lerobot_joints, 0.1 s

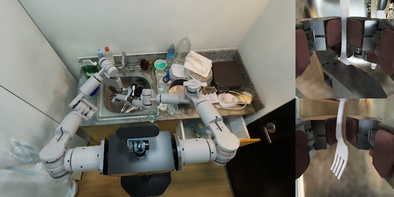R joints -19 99 -10 -64 29 27 131, 584 256 300, 49 70 -52, -11 -54 -84, 23. L joints -148 -94 141 -70 -42 108 -25, 607 204 323, 4 -3 -100, -48 -88 0, 14. Camera -114 -25 1571, 46 -3 -89, -7 -100 0
{"right_j1.pos": -19.3, "right_j2.pos": 99.5, "right_j3.pos": -10.0, "right_j4.pos": -64.4, "right_j5.pos": 29.1, "right_j6.pos": 26.6, "right_j7.pos": 130.5, "right_grip.pos": 22, "left_j1.pos": -148.3, "left_j2.pos": -93.8, "left_j3.pos": 140.8, "left_j4.pos": -69.6, "left_j5.pos": -42.0, "left_j6.pos": 107.6, "left_j7.pos": -25.4, "left_grip.pos": 14}

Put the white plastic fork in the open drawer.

{"right_j1.pos": -19.3, "right_j2.pos": 99.5, "right_j3.pos": -9.9, "right_j4.pos": -64.4, "right_j5.pos": 29.1, "right_j6.pos": 26.5, "right_j7.pos": 130.7, "right_grip.pos": 22, "left_j1.pos": -148.3, "left_j2.pos": -93.8, "left_j3.pos": 140.8, "left_j4.pos": -69.6, "left_j5.pos": -42.0, "left_j6.pos": 107.6, "left_j7.pos": -25.4, "left_grip.pos": 14}
